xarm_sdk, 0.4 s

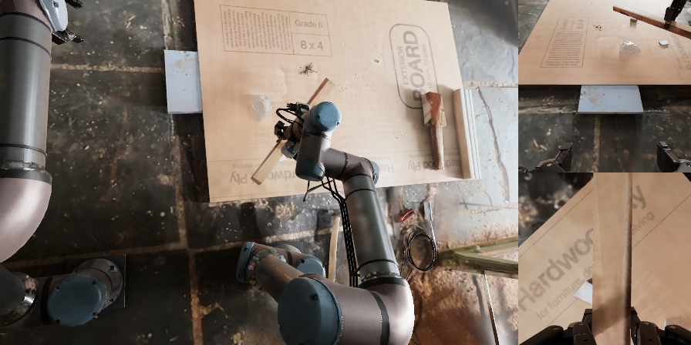R 425 -290 141, 2 -2 -100, 64 77 -1, 40. L 672 300 312, 3 -61 -79, -100 -5 0, 88. Camera 181 101 1122, 14 -29 -95, -5 -96 28
right.set_servo_cartesian([425.0, -289.7, 140.9, -179.7, 1.9, 140.5])
right.set_gripper_position(386)
left.set_servo_cartesian([671.9, 299.9, 312.0, 179.8, -37.7, -86.9])
left.set_gripper_position(850)

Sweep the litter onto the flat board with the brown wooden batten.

right.set_servo_cartesian([318.3, -203.7, 114.4, -179.7, 2.7, 123.9])
right.set_gripper_position(0)
left.set_servo_cartesian([672.0, 299.9, 311.9, 179.9, -37.7, -87.0])
